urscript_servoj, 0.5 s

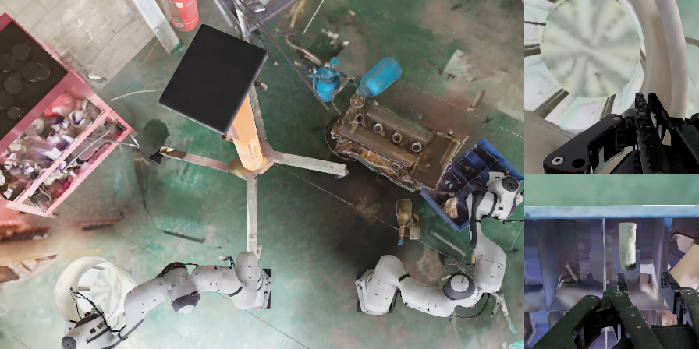R joints -110 63 83 -98 -64 101 -59, 411 -804 178, -1 0 -100, -65 76 1, 37. L joints 88 37 34 -71 -32 100 1, -204 1000 286, 19 7 -98, -85 -49 -20, 8. Camera 1 7 2567, 21 10 -97, 2 -99 -10
servoj([-1.9258, 1.0926, 1.4412, -1.7188, -1.1138, 1.7549, -1.0223]) # right
rq_move(147) # right
servoj([1.5307, 0.6434, 0.5850, -1.2326, -0.5575, 1.7484, 0.0098]) # left
rq_move(232) # left

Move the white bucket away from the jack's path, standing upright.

servoj([1.5592, 0.6846, 0.5766, -1.1852, -0.5692, 1.7371, 0.0095]) # left
rq_move(255) # left
